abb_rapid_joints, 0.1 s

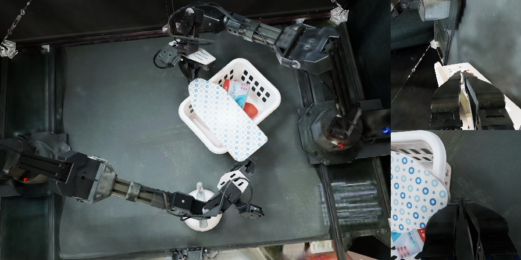R joints -38 33 -19 32 89 -81, 189 -40 110, -54 14 -83, 68 65 -33, 0. L joints -21 49 -27 77 55 -8, -70 -192 110, 57 -73 -37, -18 33 -93, 0. Camera -194 -23 1018, 24 -2 -97, -11 -99 -1
T_ROB_R: MoveAbsJ [-38.4,33.2,-18.8,31.7,89.3,-80.5], vmax, fine, tool0;
T_ROB_R: g_MoveTo 0.0;
T_ROB_L: MoveAbsJ [-21.0,48.8,-27.1,77.1,54.8,-8.4], vmax, fine, tool0;
T_ROB_L: g_MoveTo 0.0;

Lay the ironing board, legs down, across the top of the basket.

T_ROB_R: MoveAbsJ [-36.4,33.5,-17.9,32.5,90.5,-80.8], vmax, fine, tool0;
T_ROB_L: MoveAbsJ [-18.5,49.4,-27.0,77.8,55.7,-8.6], vmax, fine, tool0;
